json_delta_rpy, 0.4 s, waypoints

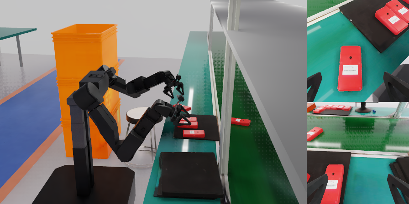R 659 -239 135, 91 -1 -41, -1 -100 1, 100. L 602 274 93, 52 -48 -71, -67 -74 1, 99. Base. Camera 590 -1812 803, -7 94 -34, 100 7 0

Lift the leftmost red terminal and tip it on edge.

{"right": {"position": {"x": 0.2, "y": -0.2, "z": -0.3}, "grip": 0.99}, "left": {"position": {"x": 10.2, "y": -9.3, "z": -18.4}, "rotation": {"roll": 3.9, "pitch": 3.9, "yaw": -0.3}}, "base": {"forward": -0.2, "left": 0.0, "turn_left": 0.0}}
